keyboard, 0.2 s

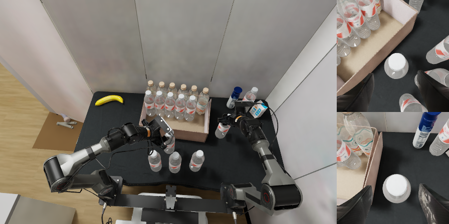R 307 821 477, -3 78 62, 100 1 3, 61. L -30 800 378, 49 79 37, 59 1 -81, 61. Camera 1057, 0 85 53, 100 0 0

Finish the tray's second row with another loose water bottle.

R> f8 w6
